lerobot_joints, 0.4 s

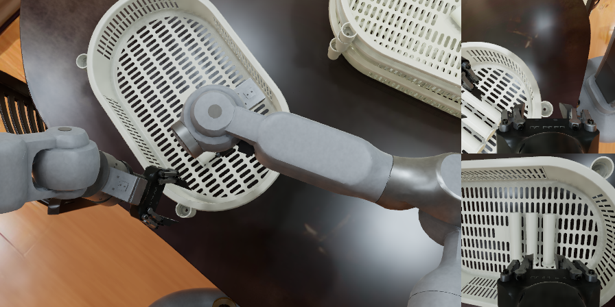R joints -2 74 -53 93 151 32 85, 452 36 126, 15 5 -99, -75 -65 -14, 36. L joints -42 -39 115 -117 -44 9 26, 319 81 138, -5 -52 -86, -95 29 -12, 61. Camera 171 -17 1194, 23 1 -97, 6 -100 0
{"right_j1.pos": -1.9, "right_j2.pos": 73.9, "right_j3.pos": -52.7, "right_j4.pos": 92.7, "right_j5.pos": 151.1, "right_j6.pos": 32.0, "right_j7.pos": 85.4, "right_grip.pos": 35, "left_j1.pos": -42.4, "left_j2.pos": -38.9, "left_j3.pos": 114.8, "left_j4.pos": -117.4, "left_j5.pos": -44.1, "left_j6.pos": 9.2, "left_j7.pos": 26.4, "left_grip.pos": 60}

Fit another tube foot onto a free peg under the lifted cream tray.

{"right_j1.pos": -1.1, "right_j2.pos": 74.1, "right_j3.pos": -53.7, "right_j4.pos": 91.1, "right_j5.pos": 153.9, "right_j6.pos": 32.2, "right_j7.pos": 84.1, "right_grip.pos": 35, "left_j1.pos": -42.4, "left_j2.pos": -38.9, "left_j3.pos": 115.0, "left_j4.pos": -117.4, "left_j5.pos": -44.0, "left_j6.pos": 9.2, "left_j7.pos": 26.5, "left_grip.pos": 61}
